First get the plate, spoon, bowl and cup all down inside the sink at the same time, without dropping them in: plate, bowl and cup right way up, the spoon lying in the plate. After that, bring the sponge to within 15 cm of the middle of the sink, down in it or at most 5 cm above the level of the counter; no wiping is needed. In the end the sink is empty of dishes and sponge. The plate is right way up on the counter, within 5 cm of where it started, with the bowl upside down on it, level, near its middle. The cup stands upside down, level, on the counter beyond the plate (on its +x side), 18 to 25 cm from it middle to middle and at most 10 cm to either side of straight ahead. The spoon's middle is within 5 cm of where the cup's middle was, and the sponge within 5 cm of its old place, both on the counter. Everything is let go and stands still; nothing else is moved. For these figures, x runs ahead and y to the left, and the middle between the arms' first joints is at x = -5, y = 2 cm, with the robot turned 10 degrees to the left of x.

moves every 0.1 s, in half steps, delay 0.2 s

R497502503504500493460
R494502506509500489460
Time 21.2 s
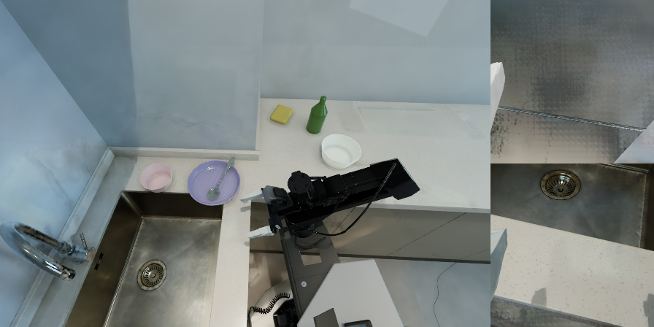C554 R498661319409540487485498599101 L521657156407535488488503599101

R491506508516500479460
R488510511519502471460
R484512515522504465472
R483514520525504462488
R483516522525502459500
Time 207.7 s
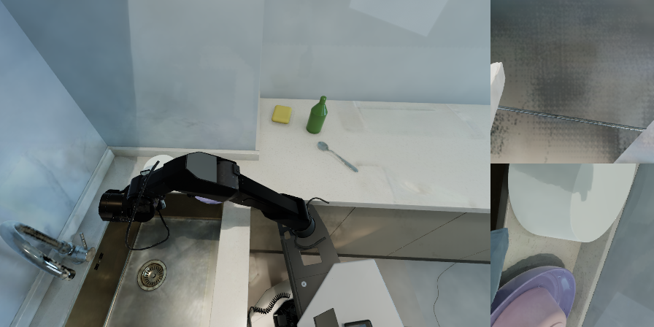C554 R424664353477561576481421558100 L521657156407535488488503599101

done
